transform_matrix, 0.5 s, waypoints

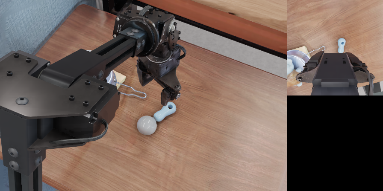R 356 19 73, 1 -1 -100, -36 -93 0, 49. Camera 11 -137 633, 48 25 -84, 47 -88 0
matrix: 0.932 -0.363 0.014 0.356 -0.363 -0.932 -0.009 0.019 0.016 0.003 -1.000 0.073; gripper: 0.049

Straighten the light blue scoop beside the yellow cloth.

matrix: 0.913 -0.408 0.017 0.357 -0.408 -0.913 -0.006 -0.002 0.018 -0.002 -1.000 0.051
